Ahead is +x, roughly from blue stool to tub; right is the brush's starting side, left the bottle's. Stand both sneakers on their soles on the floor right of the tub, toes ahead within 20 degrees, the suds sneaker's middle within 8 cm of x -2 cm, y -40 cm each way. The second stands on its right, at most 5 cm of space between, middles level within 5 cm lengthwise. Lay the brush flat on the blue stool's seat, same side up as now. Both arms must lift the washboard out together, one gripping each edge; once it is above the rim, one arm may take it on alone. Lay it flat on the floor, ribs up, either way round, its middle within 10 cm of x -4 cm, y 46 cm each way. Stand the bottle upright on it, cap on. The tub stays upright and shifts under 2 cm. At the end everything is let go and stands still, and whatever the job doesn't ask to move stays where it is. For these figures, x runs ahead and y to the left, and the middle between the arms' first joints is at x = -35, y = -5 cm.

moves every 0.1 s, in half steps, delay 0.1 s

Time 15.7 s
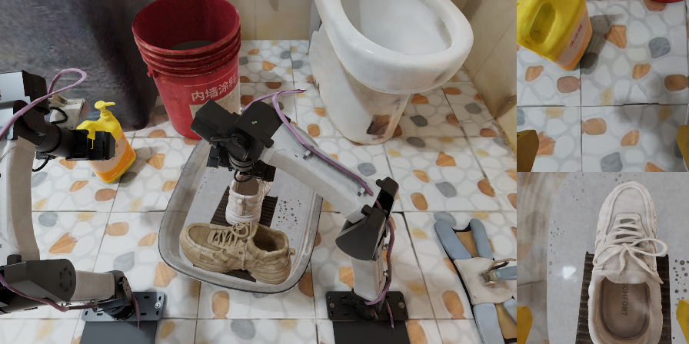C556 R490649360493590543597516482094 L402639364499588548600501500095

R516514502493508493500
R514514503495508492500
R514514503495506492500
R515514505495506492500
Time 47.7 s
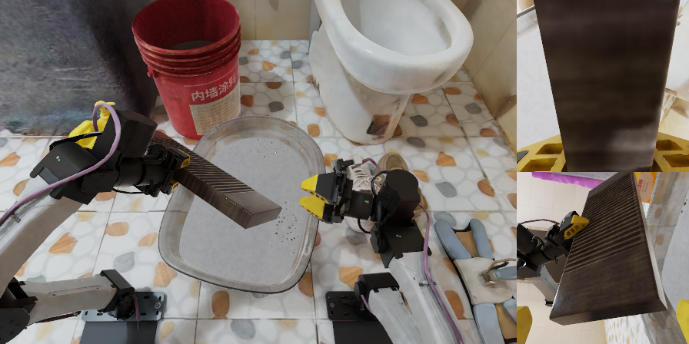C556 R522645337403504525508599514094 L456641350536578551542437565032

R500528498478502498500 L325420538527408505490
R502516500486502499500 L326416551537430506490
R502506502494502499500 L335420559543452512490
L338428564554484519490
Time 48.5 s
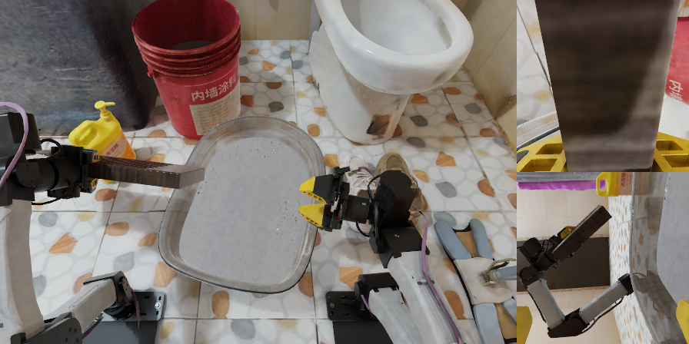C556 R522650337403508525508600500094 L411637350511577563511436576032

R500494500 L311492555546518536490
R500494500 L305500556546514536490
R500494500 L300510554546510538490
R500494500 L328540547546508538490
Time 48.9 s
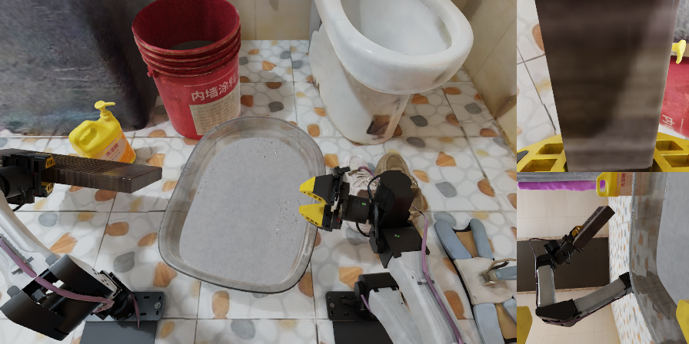C556 R522650337403508525508600501094 L379643353506570571512429569032

R500494500 L353566541546506536490
R500494500 L403594532541506528490
R500494500 L436608524538506520490
R500494500 L464600520532504515490
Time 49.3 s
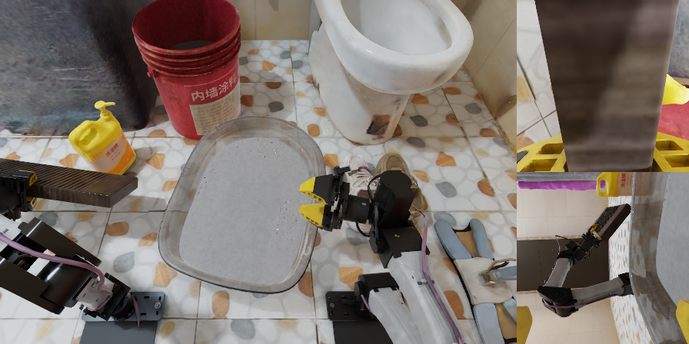C556 R522650337403508525509600502094 L361664354501565576514424564032

R500496500 L475590515527504511490
L480572504515500507490
L483562496504496502490
L488556481496496500514
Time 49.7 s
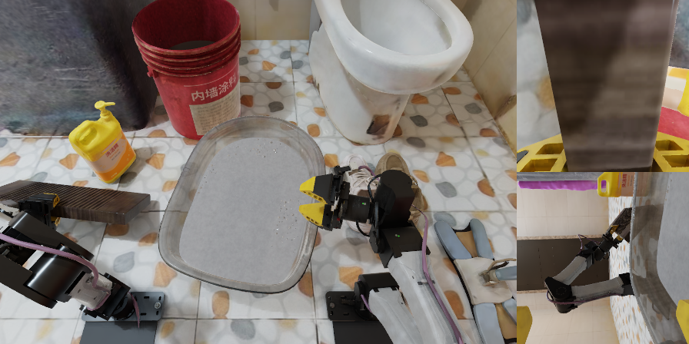C556 R522649337403508525508600502094 L363686353505565576509424565032

L491562467488496499500
L484558465490496503507
L484570461488496501495
L486580461482494500505
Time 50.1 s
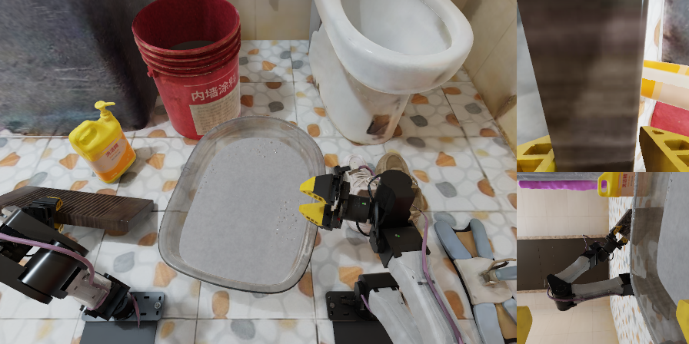C556 R522649337403508525508600502094 L363690351506565576509424564042

L488586463478494500508
L492586465478494498513
L496588462475492494509
L506586457471492493512
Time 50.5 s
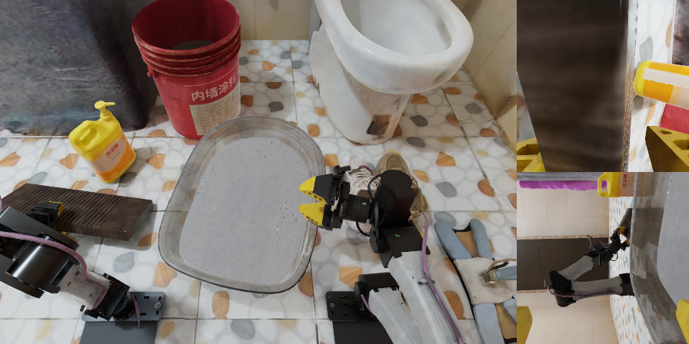C556 R522649337403508525508600503094 L362696350506566575511425565054

L514578454467492491508
L526580439462492486506
L538588422458494480500
L538582416464494479500
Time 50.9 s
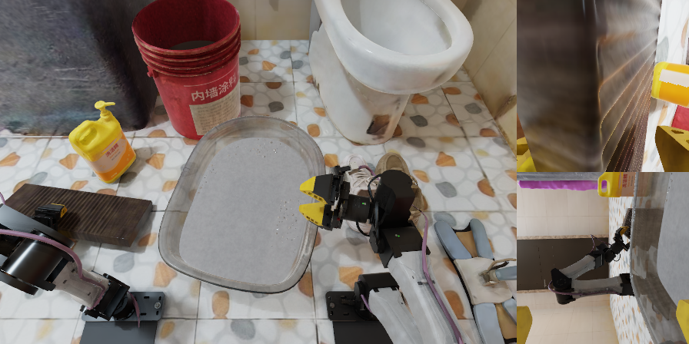C556 R522649337403508525508600503094 L361700348506569572512428568065

L538570418472496481500
L536556420476496480500
L535546424478498482500
L530526439486498483500
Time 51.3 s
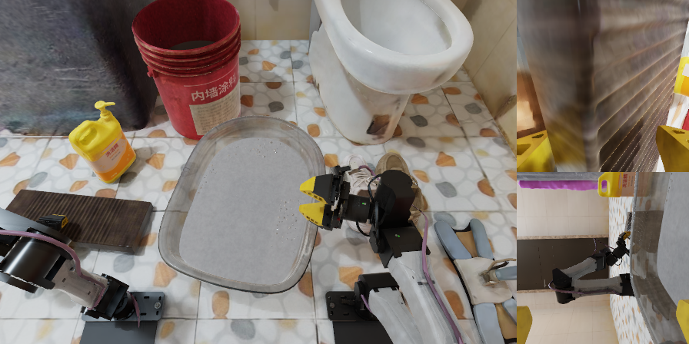C556 R522649337403508525508600503094 L362704341507573568509431572066

L525506451492500485500
L512496459491496489500
L502494462487492493500
L513512465483492490500
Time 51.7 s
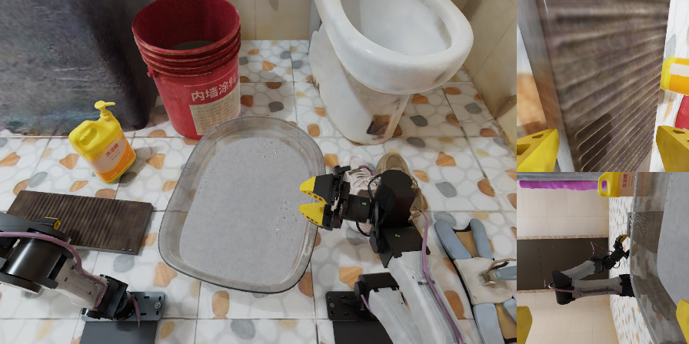C556 R522649337403508525508600503094 L360699338505568573513427567066

L523530464480492484500
L530546461478492478500
L530550461476492476500
L530550461476492478500
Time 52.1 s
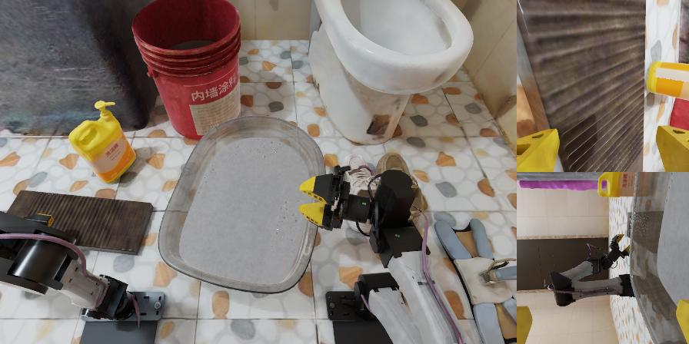C556 R522649337403508525508600503094 L358695339503566575515426565066

L528550461476492478500
L526550463476494480500
L525546469476496484500
L520538476481498488500
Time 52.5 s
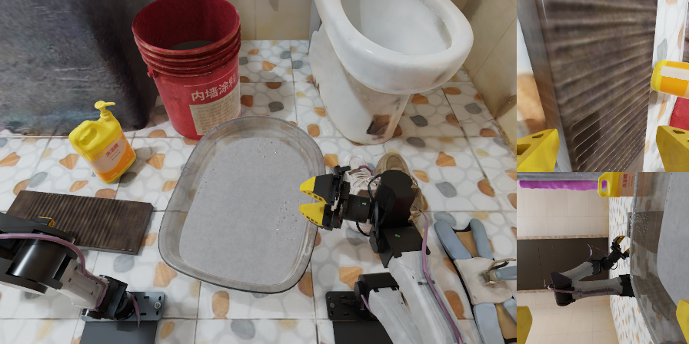C556 R522649337403508525508600503094 L360697337505568573510427568066

L510524483485498495500
L501514490492498499500
L497506494
L496502498
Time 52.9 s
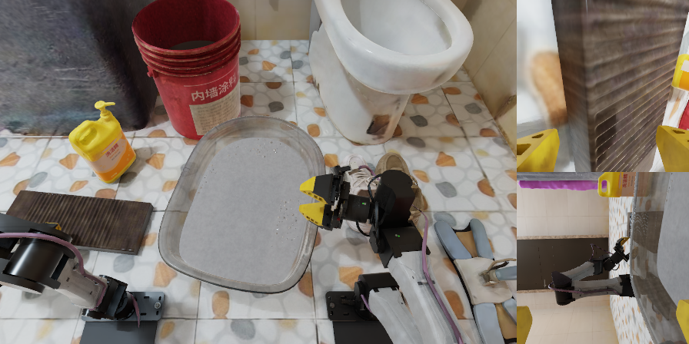C556 R522649337403508525508600503094 L362701334507573568507431572066

hold
hold
hold
L516482498499500492500
L532468495496500482500
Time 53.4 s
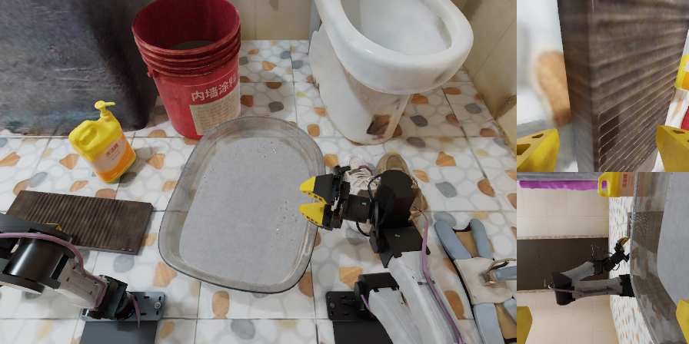C556 R522649337403508525508600503094 L362701334507574567506432573066

L534428497495508486500
L526390501494514499500
L512364521494534523500
L514362537492552539500
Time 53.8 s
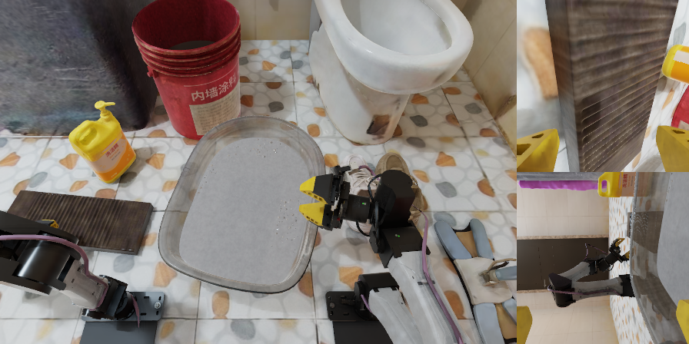C556 R522649337403508525508600503094 L364692333512575565506434575066

L519384550490564545500
L519406554489568549500
L523422552489568549500
L521428552489568549500
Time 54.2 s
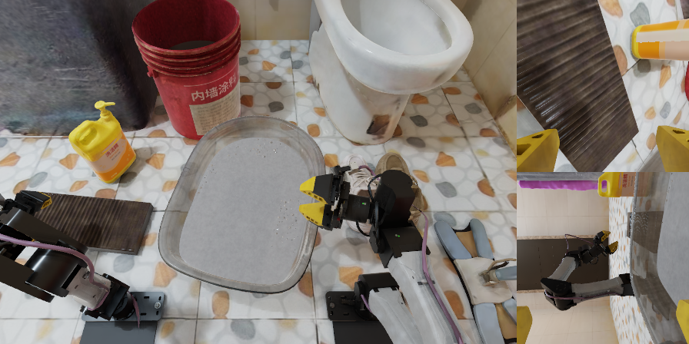C556 R522649337403508525508600503094 L365674343513580559545443569066

L517432551487568550506
L515436553487568548506
L515438555487570548500
L514438557487570548500
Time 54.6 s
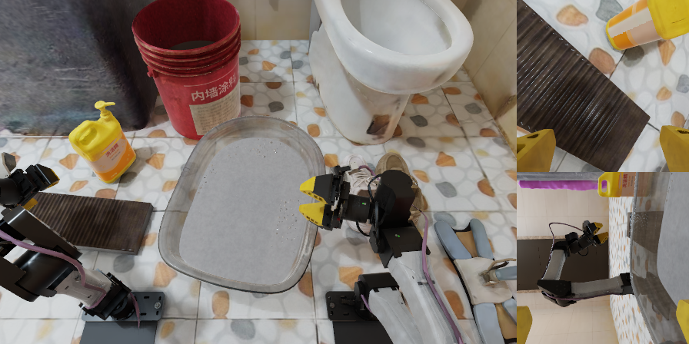C556 R522649337403508525508600503094 L368663353512586550578461548072

L516442559487568550500
L516446563487568550500
L519454566487570550500
L515458571487570550500
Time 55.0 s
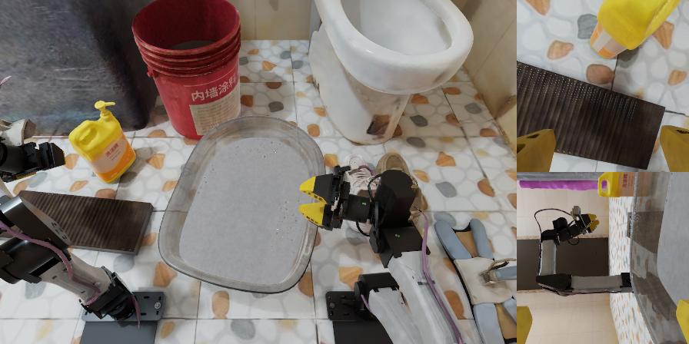C556 R522649337403508525508600503094 L371653365508591542597484517072

L518468577485570550500
L520472578485570550500
L525478586487566548500
L525482590490564543500
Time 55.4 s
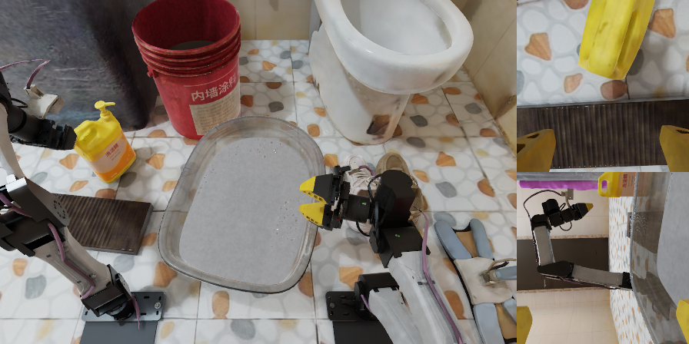C556 R522649337403508525508600503094 L374649381500594535598507480072

L524486582497548532500
L523488572502532522500
L514490539503518512500
L508488519503508508500
